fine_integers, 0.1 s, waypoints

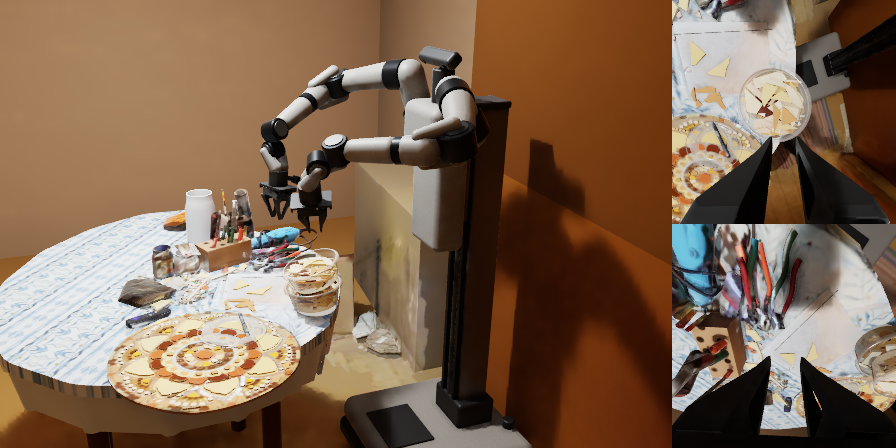R 404 -211 181, 8 4 -100, -39 92 1, 32. L 390 103 246, -19 -25 -95, -93 37 9, 26. Camera 922 1696 870, -33 -88 -34, -94 35 0
40422,-21140,18085,-6027,29960,426,3241,39012,10254,24614,16118,-23345,1372,2591

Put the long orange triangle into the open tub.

done
